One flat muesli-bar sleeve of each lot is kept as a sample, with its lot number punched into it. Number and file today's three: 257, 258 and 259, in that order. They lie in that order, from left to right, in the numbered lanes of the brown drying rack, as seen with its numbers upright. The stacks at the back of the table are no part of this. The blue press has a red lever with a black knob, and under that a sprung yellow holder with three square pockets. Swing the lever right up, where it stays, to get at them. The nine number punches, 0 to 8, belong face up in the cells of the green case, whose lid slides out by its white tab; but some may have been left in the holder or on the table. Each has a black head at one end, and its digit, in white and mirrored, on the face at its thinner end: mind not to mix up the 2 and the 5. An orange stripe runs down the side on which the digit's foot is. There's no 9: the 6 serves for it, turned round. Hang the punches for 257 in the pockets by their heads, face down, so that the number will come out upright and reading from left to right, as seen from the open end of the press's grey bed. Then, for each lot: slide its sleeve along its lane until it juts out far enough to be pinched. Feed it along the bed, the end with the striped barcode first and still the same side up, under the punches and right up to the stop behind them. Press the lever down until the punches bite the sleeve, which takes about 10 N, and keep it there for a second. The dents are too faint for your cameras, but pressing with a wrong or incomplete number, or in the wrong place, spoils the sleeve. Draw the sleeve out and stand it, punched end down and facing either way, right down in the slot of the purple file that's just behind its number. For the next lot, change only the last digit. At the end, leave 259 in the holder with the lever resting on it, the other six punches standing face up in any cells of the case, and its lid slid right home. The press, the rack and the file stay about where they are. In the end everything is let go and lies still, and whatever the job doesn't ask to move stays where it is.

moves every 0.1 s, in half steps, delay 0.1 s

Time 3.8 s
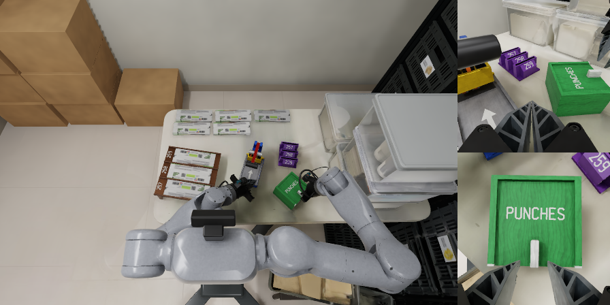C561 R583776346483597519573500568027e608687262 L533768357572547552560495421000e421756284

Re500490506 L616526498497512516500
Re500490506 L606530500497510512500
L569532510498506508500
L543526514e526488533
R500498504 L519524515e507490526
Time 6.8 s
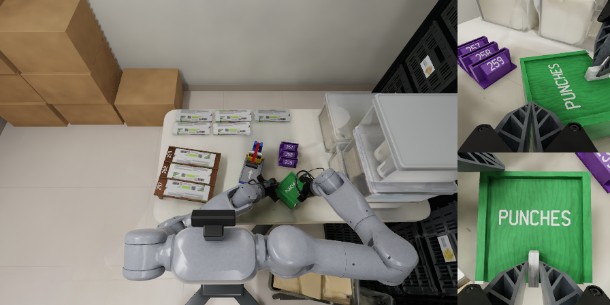C561 R582783348483597519574500567010e609687266 L559783361570554546555500416000e444755298

R509500489 L494520494
R519500479 L494520494
R526500471 L494520494
R528500468 L494520494
R530500466 L494520494
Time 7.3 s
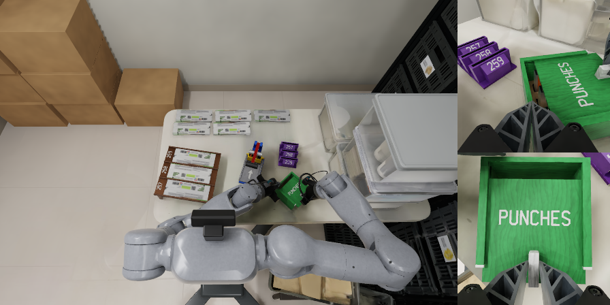C561 R585783344483597520573500568010e608686263 L559783361570554546555500416000e444755298

R530500464 L494520494
R532500464 L494520494
R530500466 L494520494
R530500466 L494520494
R532500466 L494520494
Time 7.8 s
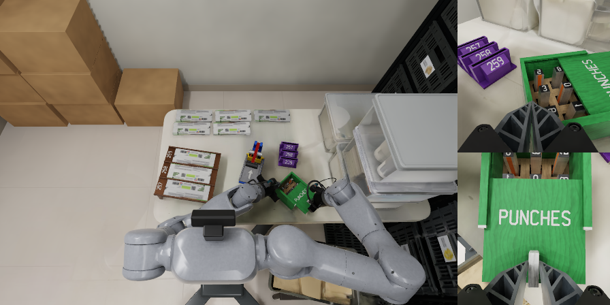C561 R592783337482596520573500568010e607684256 L559783361570554546555500416000e444755298

R530500466 L494520494
R528502468502502502500 L494520494
R523504475504500504500 L494520494
R521506477504500504500 L494520494
R513504487 L494520494
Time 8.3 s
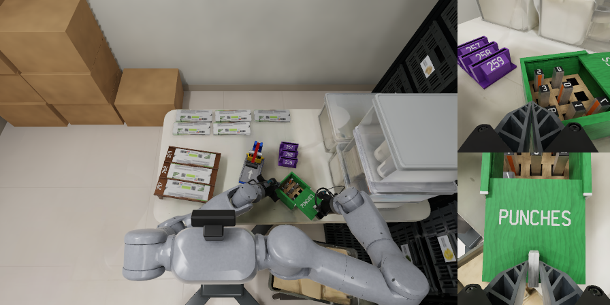C561 R598783330481596522573499568010e605682250 L559783361570554546555500416000e444755298

R506500494 L494520494
R502500498 L494520494
L494520494
L494520494
L494520494
L494520494
L494520494
R500498498500500500515 L494492492500504506540
R500498500500500500515 L495464490504510508540
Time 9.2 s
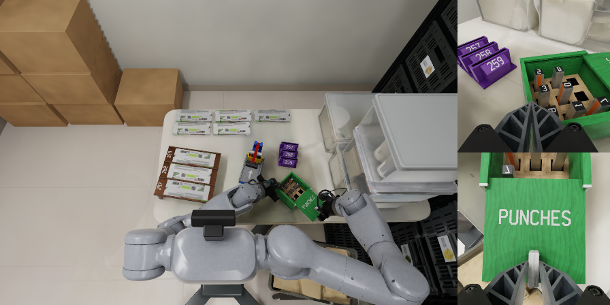C561 R600784329480595522574499568014e604681248 L559783360569556545554501416010e443753300

R504478496500500500510 L505448486517528513540
R508458492 L511446483529542518540
R502432506504502492500 L507454486533546524532
R491416521507502486500 L505456486533546526517
R478420537506498496500 L501456490535546526500
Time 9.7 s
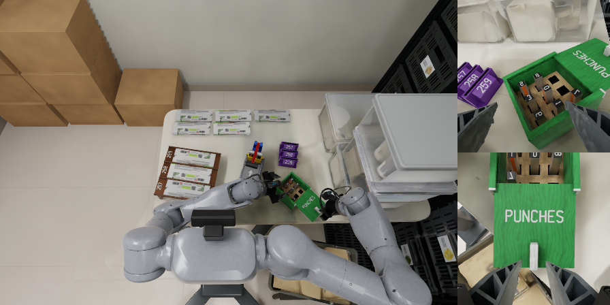C561 R600775328484596522574497567024e603680245 L561773355573560534525522406073e439746313

R476434543502498506500 L498460492535546526500
R484454541500498508500 L494460496536544528500
R494468534498500506500 L490460499538542528500
R499484520 L486460501538542530500
R497494512 L482462501536542530500e509378558
